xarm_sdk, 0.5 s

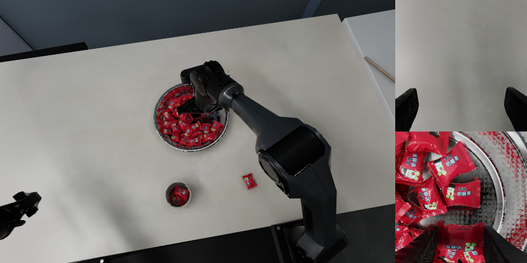R 405 -112 49, 3 1 -100, 13 -99 0, 42. L 202 367 160, 42 4 -91, 40 -90 14, 84. Camera 115 -43 760, 31 -5 -95, -18 -98 -1
right.set_servo_cartesian([405.5, -112.4, 48.9, -179.8, -1.5, 7.5])
right.set_gripper_position(361)
left.set_servo_cartesian([202.3, 366.5, 159.9, 171.0, -23.3, 27.7])
left.set_gripper_position(714)

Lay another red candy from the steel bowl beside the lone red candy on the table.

right.set_servo_cartesian([351.8, -125.5, 85.7, -179.9, -2.4, 16.7])
right.set_gripper_position(321)
left.set_servo_cartesian([202.2, 366.5, 159.9, 171.1, -23.3, 27.7])
left.set_gripper_position(716)
